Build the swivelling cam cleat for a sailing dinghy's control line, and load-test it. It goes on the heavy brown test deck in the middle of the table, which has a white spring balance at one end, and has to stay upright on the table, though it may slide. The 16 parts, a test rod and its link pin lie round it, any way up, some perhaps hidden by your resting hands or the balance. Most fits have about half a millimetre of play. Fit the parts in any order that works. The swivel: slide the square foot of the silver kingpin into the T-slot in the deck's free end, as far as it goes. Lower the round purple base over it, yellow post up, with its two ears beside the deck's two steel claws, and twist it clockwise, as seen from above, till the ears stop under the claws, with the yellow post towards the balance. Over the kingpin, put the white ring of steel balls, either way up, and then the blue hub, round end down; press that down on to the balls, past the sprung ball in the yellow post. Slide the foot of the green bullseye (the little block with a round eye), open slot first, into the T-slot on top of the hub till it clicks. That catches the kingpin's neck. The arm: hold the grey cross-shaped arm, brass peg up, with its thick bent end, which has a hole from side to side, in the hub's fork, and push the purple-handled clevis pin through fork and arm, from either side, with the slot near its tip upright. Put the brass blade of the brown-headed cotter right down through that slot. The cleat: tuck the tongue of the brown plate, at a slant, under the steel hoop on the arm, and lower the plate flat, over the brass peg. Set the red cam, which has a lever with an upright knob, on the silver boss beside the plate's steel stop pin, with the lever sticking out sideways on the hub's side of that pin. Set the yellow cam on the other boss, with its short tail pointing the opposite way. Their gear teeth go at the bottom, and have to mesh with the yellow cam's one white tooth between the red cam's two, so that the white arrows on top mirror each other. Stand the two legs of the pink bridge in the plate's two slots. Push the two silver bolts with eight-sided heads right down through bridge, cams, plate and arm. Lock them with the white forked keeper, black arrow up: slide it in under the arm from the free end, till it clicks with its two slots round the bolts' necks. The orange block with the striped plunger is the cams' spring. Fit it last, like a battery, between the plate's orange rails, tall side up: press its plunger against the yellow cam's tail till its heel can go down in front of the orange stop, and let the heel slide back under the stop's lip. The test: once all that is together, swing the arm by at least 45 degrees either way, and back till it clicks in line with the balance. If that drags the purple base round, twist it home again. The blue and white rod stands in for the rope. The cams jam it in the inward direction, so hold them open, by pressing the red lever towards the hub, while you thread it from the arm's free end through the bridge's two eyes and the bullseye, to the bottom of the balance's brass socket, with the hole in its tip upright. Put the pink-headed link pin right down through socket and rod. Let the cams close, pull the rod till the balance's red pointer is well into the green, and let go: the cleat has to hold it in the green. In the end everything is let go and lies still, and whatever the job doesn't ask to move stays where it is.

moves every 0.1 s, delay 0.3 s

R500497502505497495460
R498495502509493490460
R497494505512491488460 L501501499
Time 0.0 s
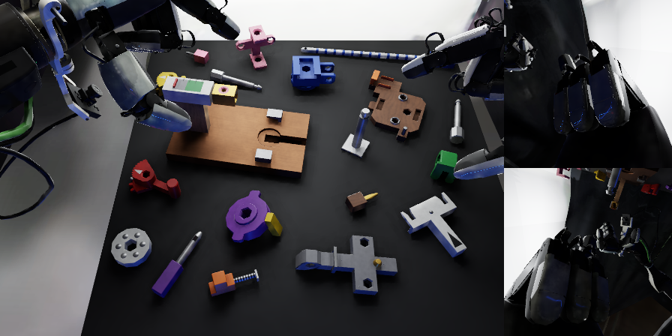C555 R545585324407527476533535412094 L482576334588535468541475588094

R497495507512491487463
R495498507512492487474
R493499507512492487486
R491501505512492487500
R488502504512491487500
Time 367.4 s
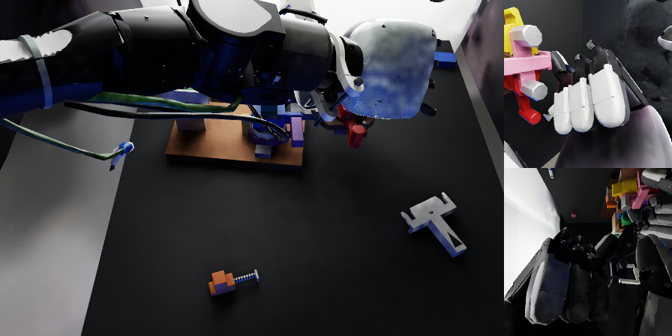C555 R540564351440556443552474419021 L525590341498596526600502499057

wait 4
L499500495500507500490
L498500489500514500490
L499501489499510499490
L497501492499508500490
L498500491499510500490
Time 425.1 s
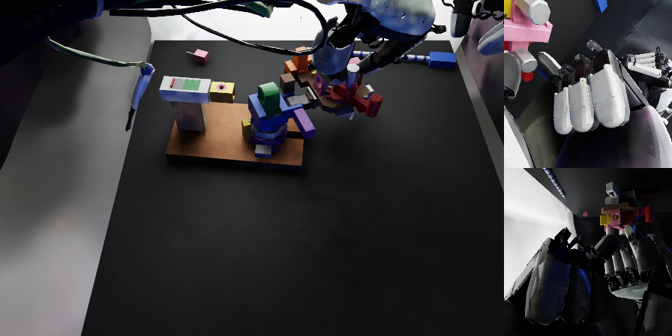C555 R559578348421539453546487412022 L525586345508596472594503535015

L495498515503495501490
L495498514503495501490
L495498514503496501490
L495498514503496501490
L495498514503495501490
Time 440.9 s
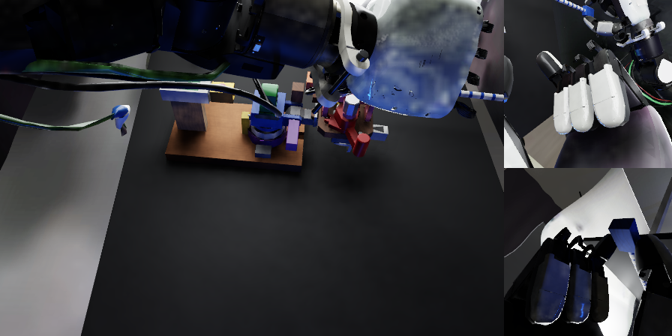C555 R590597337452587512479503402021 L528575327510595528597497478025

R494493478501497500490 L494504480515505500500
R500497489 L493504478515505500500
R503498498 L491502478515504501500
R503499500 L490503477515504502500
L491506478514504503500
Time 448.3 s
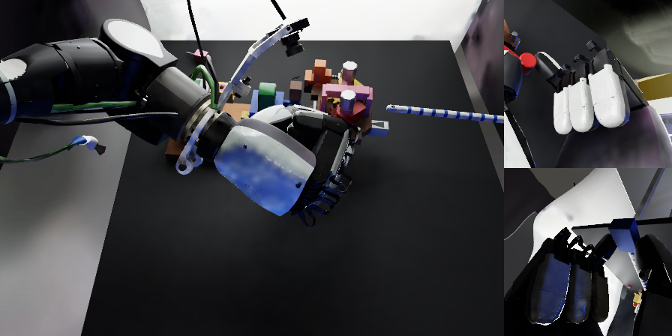C555 R588593327450586511484504401021 L518591323554570547554514417013

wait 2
R495497502500499499490
R490494504501499498490
R485491506501499500490
R484491506500499500490
R489494504
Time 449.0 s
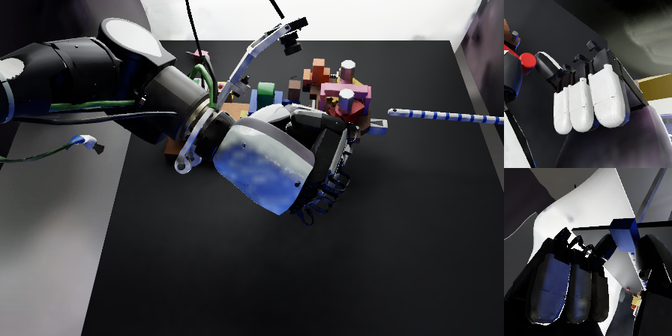C555 R588592327453588511485504401021 L518591323554570548555515418013

R491497502
R494500500
R496500500
R497501500
R497501500
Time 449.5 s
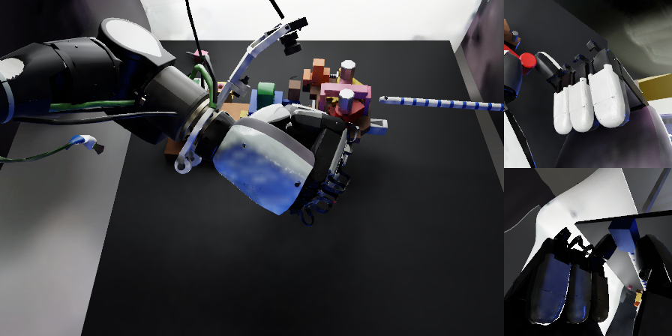C555 R585589329455588512485506401021 L518591323554570548555515418013

R498501500
hold
hold
hold
hold
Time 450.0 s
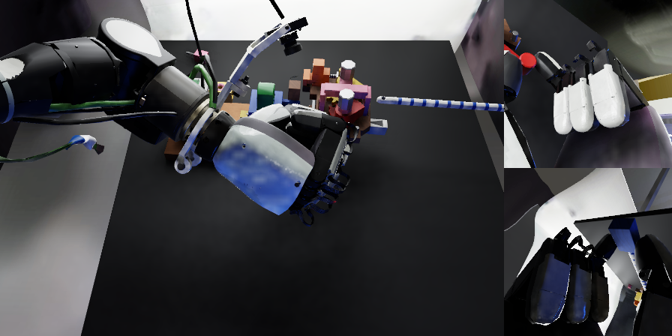C555 R585589329454588512485505401021 L518591323553570548555515418013

R497500500
R494500500500499500490
R491500501
R490500501
R488500501
R487500502
R483500502
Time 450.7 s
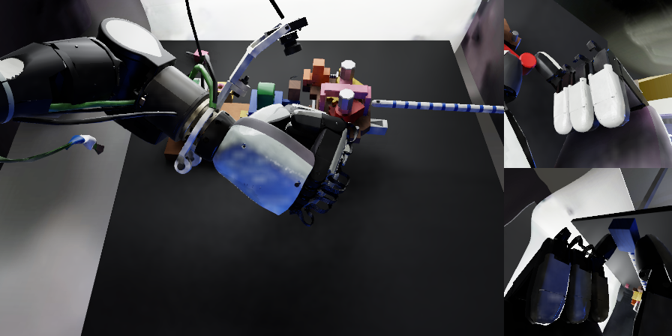C555 R583590329454588511487505401021 L518591323553570548555515418013

R479501502
R475501501500500503490
R473502501500499503490 L501500497
R477501501 L502500498
R481500502 L502499499
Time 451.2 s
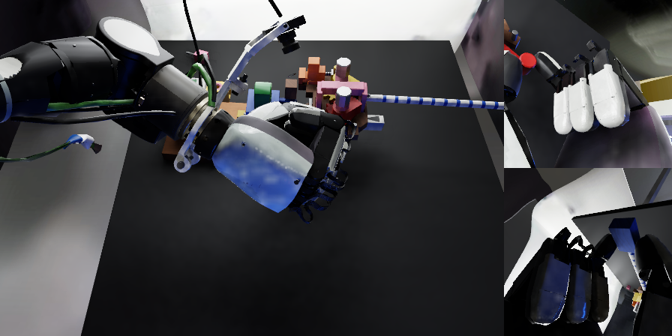C555 R579589331456589512485506401021 L517592324552570549556515418013

R483500502 L502500499
R484501501 L502500499
R484500501 L502500499
R482500502
R479500502
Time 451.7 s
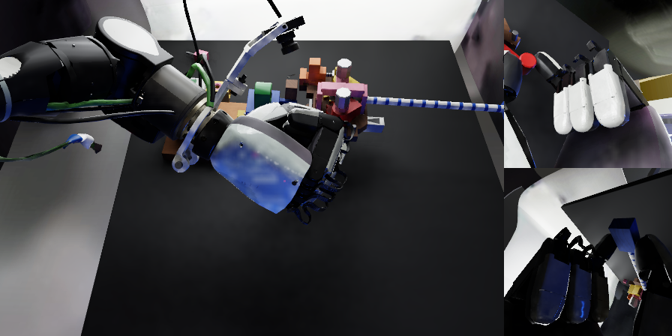C555 R570590331454588511486506401021 L517591324553570548555515418013

R478501502
R480501501
R487500501
R490500501
R490500501
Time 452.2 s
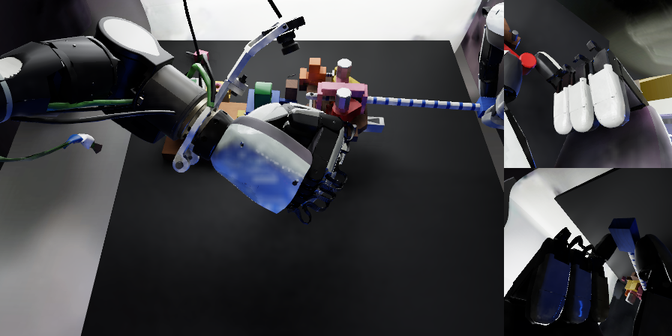C555 R563590332454588512486506401021 L517592324553570548555515418013

R490500501
R490500501
R490500501
R490500501
R493500501
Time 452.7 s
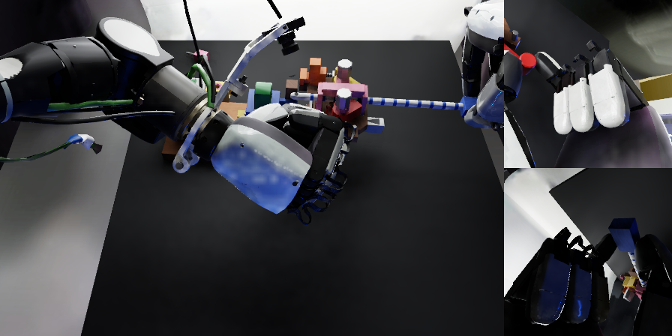C555 R558590333454588512486506401021 L517592324553570548555515418013

R496500500
hold
hold
hold
R498500501
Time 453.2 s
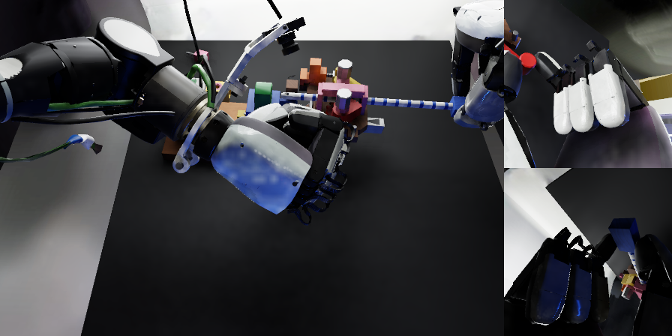C555 R556590333454588512486506401021 L517592324553570548555515418013

R496500502
R494500502500499500490
R494500502
R493500502
R492500502
R491500502
R490500502
R489500501
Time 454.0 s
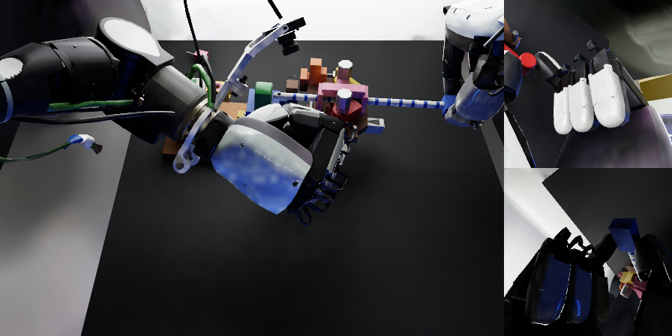C555 R553590334454588511487506401021 L517592324553570548555515418013

R488500501
R487500502
R486500502
R486500502
R491501501
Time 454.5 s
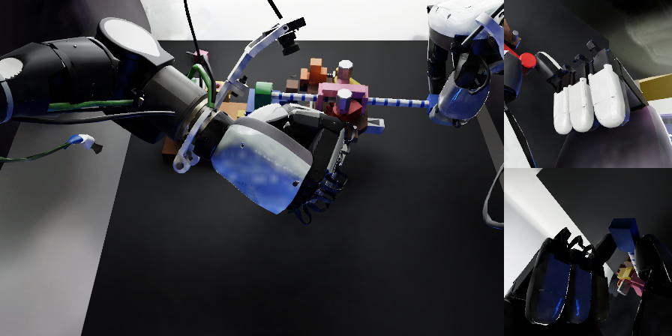C555 R548590334454588511487506401021 L517592324553570548555515418013

R492500501
R493500501
R492500501
R491500501
R492500501
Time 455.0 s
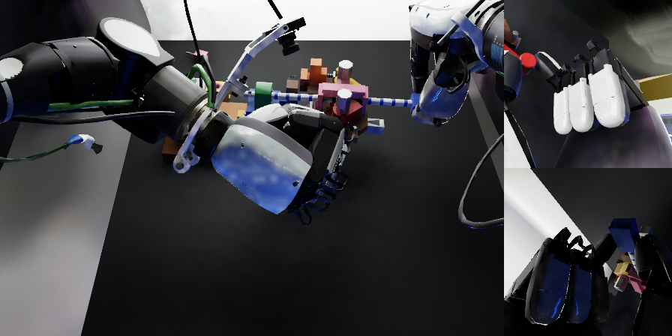C555 R544590335454588511487505401021 L517592324553570548555515418013

R495500501
R498500500
hold
hold
R499501501500499501490
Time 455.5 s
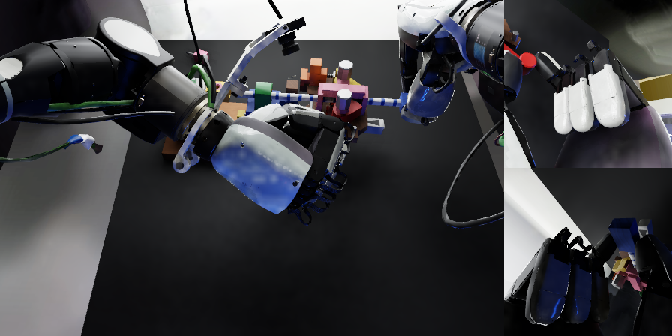C555 R542590335454588511487506401021 L517592324553570548555515418013

R497502501500499502490
R497501501
R497500501
R496500500
R495500501
R494500501
R494500501
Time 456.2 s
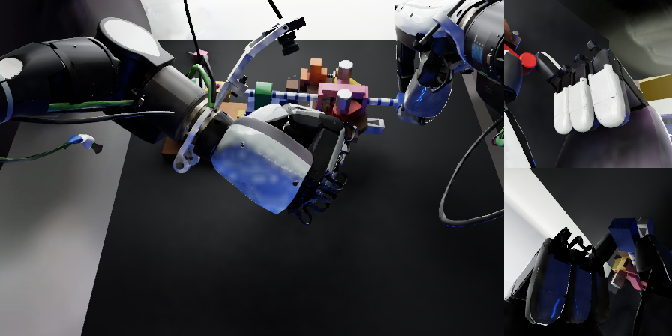C555 R540591335452587511488505401021 L517592324553570548555515418013

R493500500
R492500500
R492500501
R491500501
R490499501
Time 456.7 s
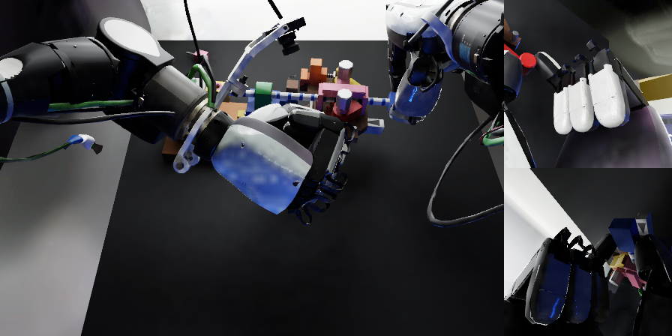C555 R538591336453587511488505401021 L517592324553570548555515418013

R489499501
R492499501
R495499501
R497499500
R498499500
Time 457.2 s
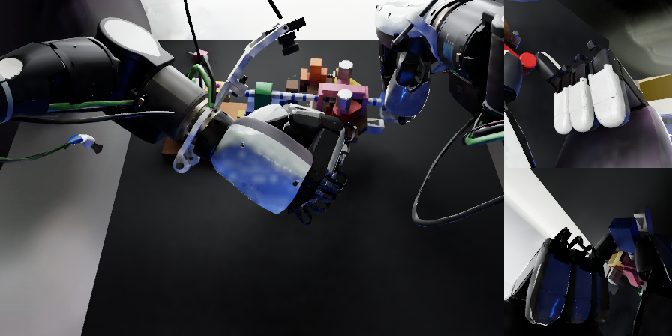C555 R536591336453588511488505401020 L517592324553570548555515418013

R498499500
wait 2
L502500498500496500491
L504500496500492500491
L502500498500493500491
L503499498500492500491
L505499496500491500491
L502499498500493500491
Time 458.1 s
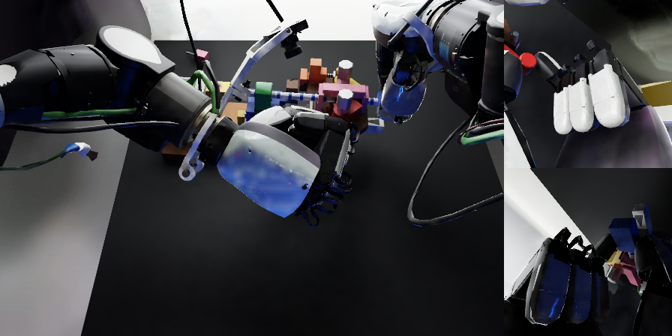C555 R535591336453587511488505401020 L518592323550570551560515421013

hold
L501499498
hold
hold
L500500500500500500517
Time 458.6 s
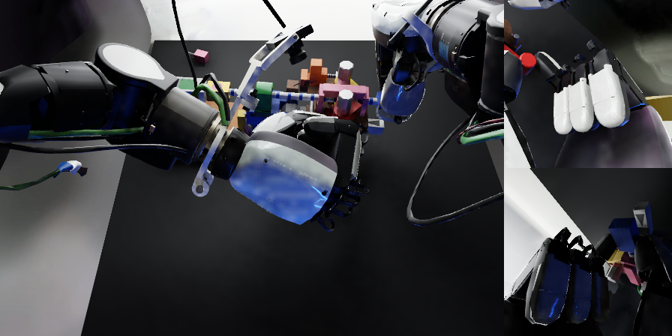C555 R535591336453587511487505401020 L519592323544570556567515427013

L500500500500500500517
L500500500500500500513
L500500500500500500508
L501500499500501500506
L501500499500501500506
L501500499500501500505
L501500498500501500505
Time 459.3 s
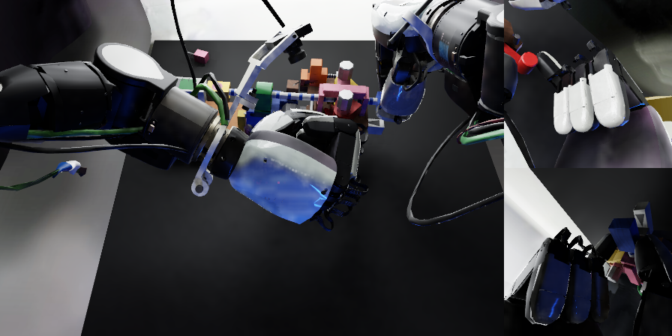C555 R535591336453587511487505401020 L519592323544570556567515428018

L499499496
L496498494
L492496492
L490496492
L490497492
L492497493
L493497494
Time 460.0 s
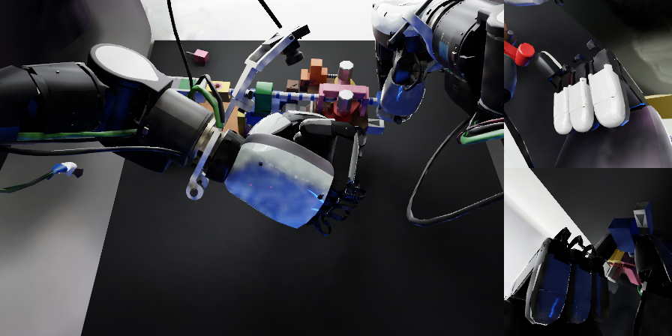C555 R535591336453587511487505401020 L518591321545570556567515427020

L493497495
L493498495
L494498495
L496499497
L498500499
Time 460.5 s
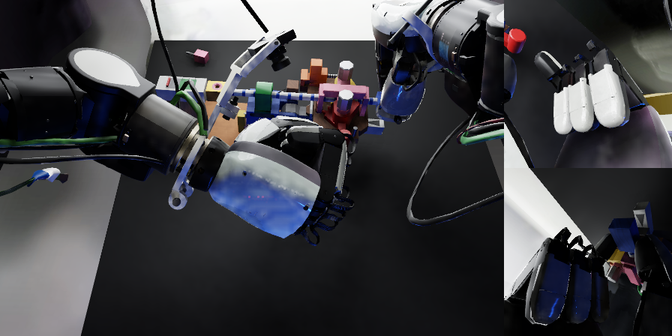C555 R535591336453587511487505401020 L514589318545570556567516427020

hold
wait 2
L495488504499497501510
L492476507498495502510
L488470518499491502508
L485472526499487503506
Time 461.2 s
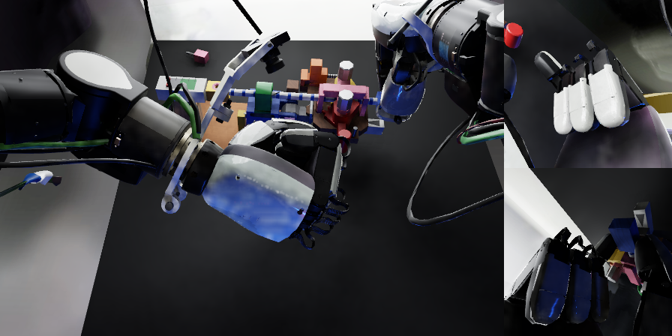C555 R535591336453587511487505401020 L513589317544571555567515427020

L482481532499485503505
L482485535498484502505
L487491526498488501505
L489493527499488501505
L486495531497485501500
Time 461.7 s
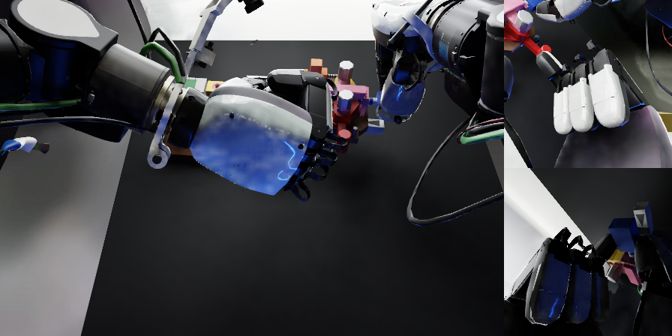C555 R535591336453587511487505401020 L507579327528577557580514441025

L485494537497482501500
L486493537496482500500
L488494535496482499500
L488495534497482498500
L489496532497483498500
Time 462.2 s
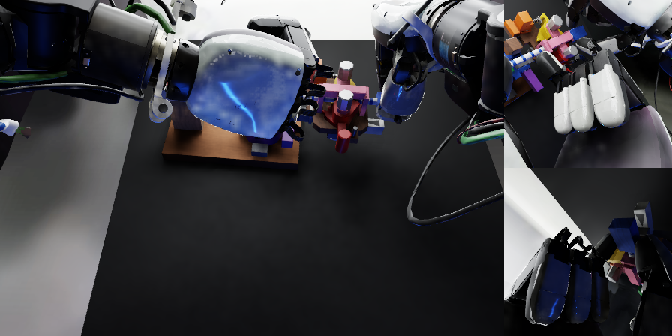C555 R535591336453587511487505401020 L500577340513581557591513461026

L489497531496483498500
L490497530496482497500
L490497530496482496500
L491498528496483496500
L491499527497483496500
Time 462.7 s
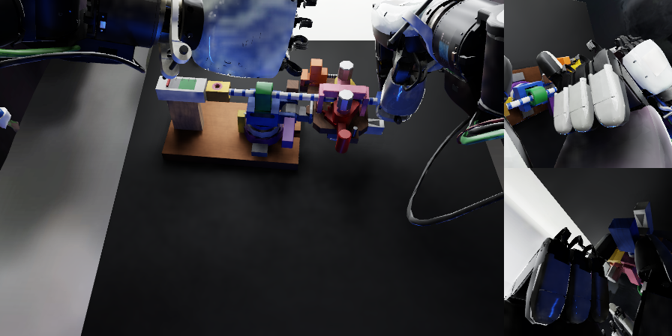C555 R535591336453587511487505401020 L493577355498585552599509489026

L492500526497483496500
L493501525496482495500
L495502524497483495500
L495502522497483495500
L496505520497483495500
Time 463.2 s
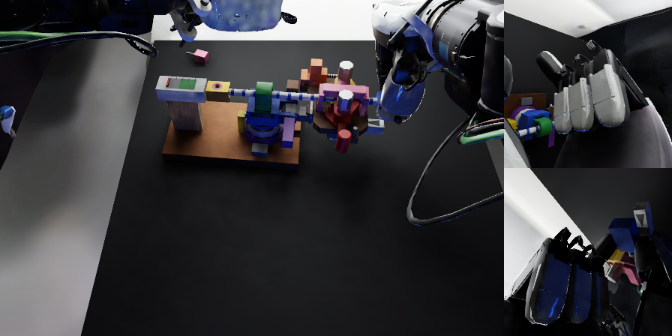C555 R535591336453587511487505401020 L487577367490589543598502519026

L496507519497483496500
L498510516497482495500
L499510515498483496500
L500514512497483496500
L501516511497483496500
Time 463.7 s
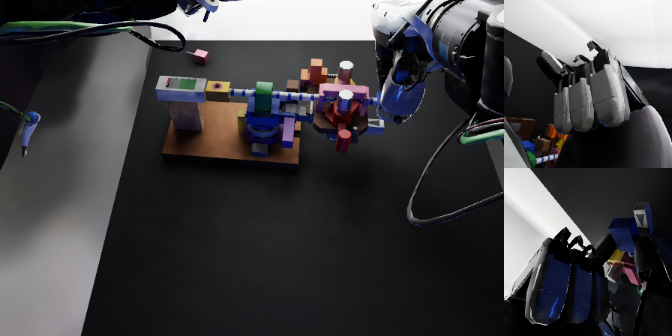C555 R535591336453587511487505401020 L483579378485593533586495550026

L502519507496482497500
L503522505496482498500
L504526501497483499500
L505526498497485500500
L504518498499490502500
